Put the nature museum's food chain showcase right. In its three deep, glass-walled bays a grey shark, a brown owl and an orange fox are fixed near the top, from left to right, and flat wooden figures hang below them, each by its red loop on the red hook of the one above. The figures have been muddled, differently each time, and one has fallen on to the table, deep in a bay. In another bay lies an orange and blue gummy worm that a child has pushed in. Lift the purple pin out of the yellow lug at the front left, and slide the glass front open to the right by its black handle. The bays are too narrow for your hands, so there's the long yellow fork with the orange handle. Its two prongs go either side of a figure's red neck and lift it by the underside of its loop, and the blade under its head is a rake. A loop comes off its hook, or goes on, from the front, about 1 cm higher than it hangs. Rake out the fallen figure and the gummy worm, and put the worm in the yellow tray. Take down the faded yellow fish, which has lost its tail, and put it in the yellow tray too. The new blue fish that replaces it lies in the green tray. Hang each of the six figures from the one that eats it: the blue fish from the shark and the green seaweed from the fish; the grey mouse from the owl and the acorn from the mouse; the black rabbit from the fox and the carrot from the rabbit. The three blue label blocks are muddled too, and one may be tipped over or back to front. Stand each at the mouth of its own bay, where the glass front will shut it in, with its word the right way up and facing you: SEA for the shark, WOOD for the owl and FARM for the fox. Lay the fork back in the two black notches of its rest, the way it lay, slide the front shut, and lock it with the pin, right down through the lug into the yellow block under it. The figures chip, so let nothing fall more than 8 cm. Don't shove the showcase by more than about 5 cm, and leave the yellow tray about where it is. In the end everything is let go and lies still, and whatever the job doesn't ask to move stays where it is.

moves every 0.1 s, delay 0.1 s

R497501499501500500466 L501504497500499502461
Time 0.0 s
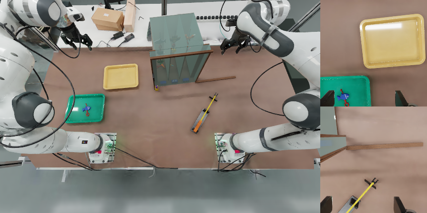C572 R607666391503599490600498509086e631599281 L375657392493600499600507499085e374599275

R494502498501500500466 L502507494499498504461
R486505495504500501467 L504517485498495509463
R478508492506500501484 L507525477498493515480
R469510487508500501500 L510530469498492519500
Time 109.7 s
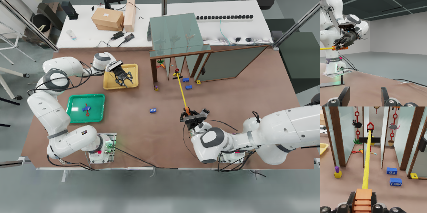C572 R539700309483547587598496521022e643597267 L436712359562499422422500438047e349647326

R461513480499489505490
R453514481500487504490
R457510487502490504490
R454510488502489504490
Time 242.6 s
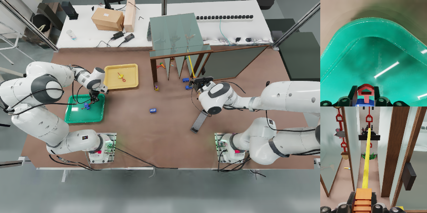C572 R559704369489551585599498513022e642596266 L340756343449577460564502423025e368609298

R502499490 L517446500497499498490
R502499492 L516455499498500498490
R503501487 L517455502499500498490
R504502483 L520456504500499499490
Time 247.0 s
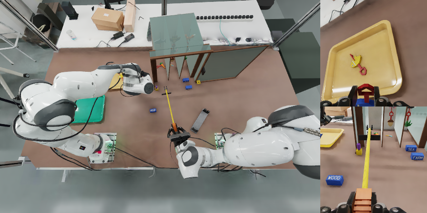C572 R518724286482548586598501520022e607601253 L440726378456569557585552503025e394605284

R502517491499506499490 L545494493510499487490
R503516491499506499490 L547493492510499486490
R503516491499506499490 L546493492510499485490
R501515491499504499490 L546492491509499485490
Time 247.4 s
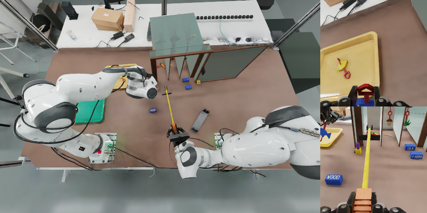C572 R519724285484549586598501518022e604602253 L454724375465568564592539509025e396605283

R500513494 L545492489508499484490
R500509498 L544492489508499485490
R501504501 L544491487507499484490
R501499502 L544490486507499484490
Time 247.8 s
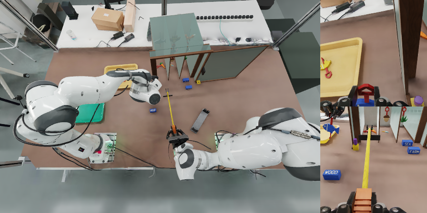C572 R519728283487549586599500515022e601604252 L467722371476567570597523512025e398605281

R501497502 L544490486507499484490
R501496502 L545491487506499485490
R502497502 L546492488505500485490
R502497502 L534496493503500490490
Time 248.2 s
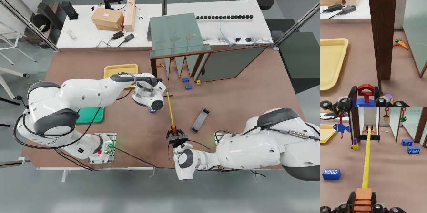C572 R519729283487549586599500515022e600604252 L479719366485565574599508513025e399605280

R502497501 L530500499502500494490
R502497501 L527503503501499497490
R501497501 L529505506
R501497500 L531506506
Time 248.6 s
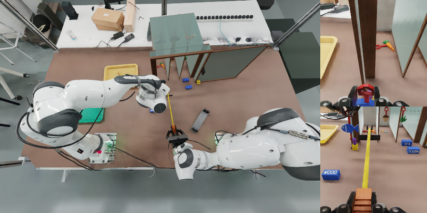C572 R519728284487549586599500515022e600604252 L489719364490565576599500513025e403607282

R502497500 L532506506
R502498500 L532506505
R503500500 L530505505
R503501500 L527503506
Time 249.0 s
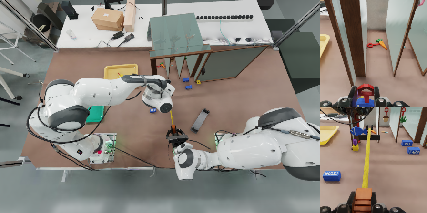C572 R519727284487549586599501515022e601604252 L497721365490565576599500513025e407611286

R502501500 L522502506
L515500506
L512499505
L510499505
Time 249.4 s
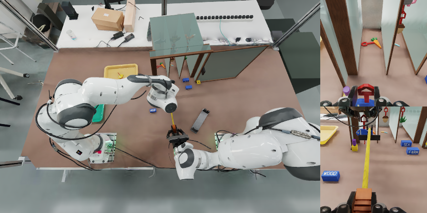C572 R519728284487549586599500515022e601603252 L503722365490565575599499513025e411614288

L510498504
L511498504
L511499504
L510499504
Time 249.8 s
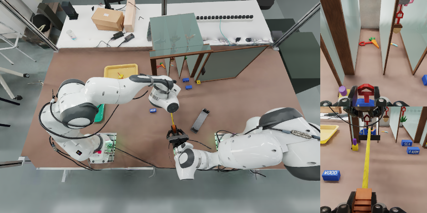C572 R519728284487549586599500515022e601603252 L505722366490565576599499514025e413615290

L507499504
L504498504
L502497504
L501496504
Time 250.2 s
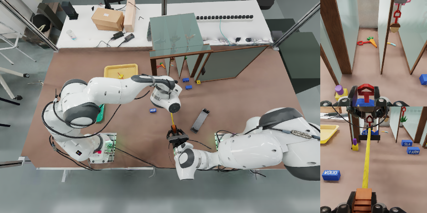C572 R519728284487549586599500516022e601603252 L507723366490565576599499514025e414617290

L501497503
L501499501
hold
hold
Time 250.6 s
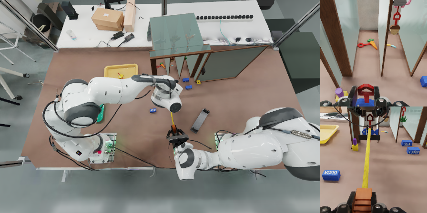C572 R519728284487549586599500515022e601603252 L508722367489564576599500514025e414617291

hold
hold
hold
hold
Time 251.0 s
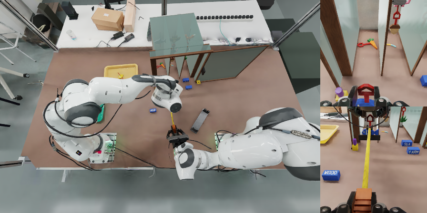C572 R519728284487549586599500515022e601603252 L508722366489564576599500514025e415618291

hold
hold
hold
hold
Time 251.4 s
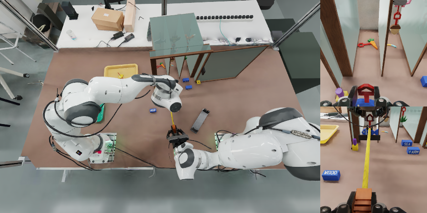C572 R519728284487549586599500515022e601603252 L508722367489564576599500514025e414617291

L500500498
L500500496500501500490
L501499492500502501490
L500499490
L499499489
L498499488500502501490
L497498488
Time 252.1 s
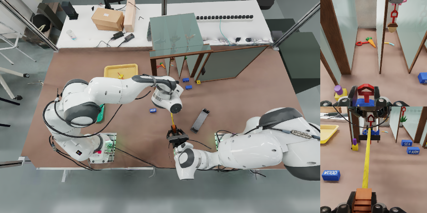C572 R519728284487549586599500515022e601603252 L509722364490565576599501512025e414617291

L496497488
L495496489501502501490
L495495492
L494494494
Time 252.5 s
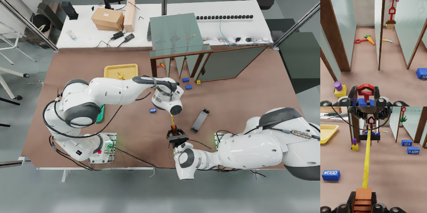C572 R519728284487549586599500515022e601603252 L510723362491565575599501511025e414617291

L494493496
L494493497
L494493497
L494493497
L494493497
L495494498
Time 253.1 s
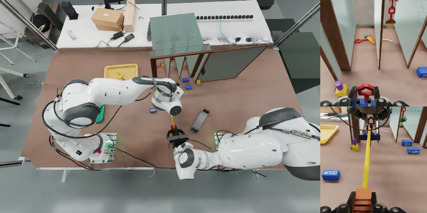C572 R519728284487549586599500515022e601603252 L509723361491565576599502510025e414617290

L496496498
L498498499
hold
L502503500
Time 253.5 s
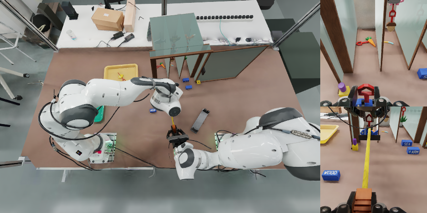C572 R519728284487549586599500515022e601603252 L508721361491564577600502509025e413615288

L502503500
L502503500
L502503500
L502502499
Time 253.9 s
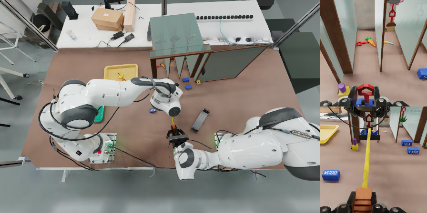C572 R519728284487549586599500515022e601603252 L508721361491564577600502509025e413615288

L502502499
L501502499
L501502500
L501502500
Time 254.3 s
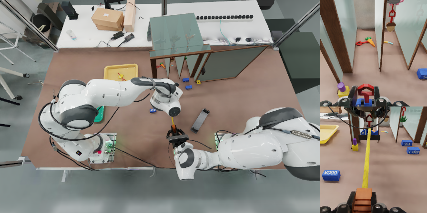C572 R519728284487549586599500515022e601603252 L508721361492564577600502509025e413615288

L501502500
L501502500
L501502500
L501502500
L501502500
L501502499
L502501498
L502501497
L502500495
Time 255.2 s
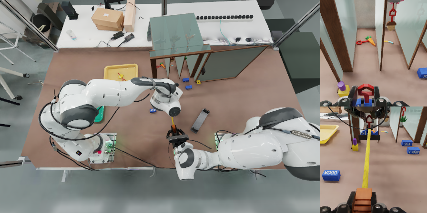C572 R519728284487549586599500515022e601603252 L508722361491564576600502510025e413615288

L502500494500501500490
L502500494
L501500493
L501500492500501501490
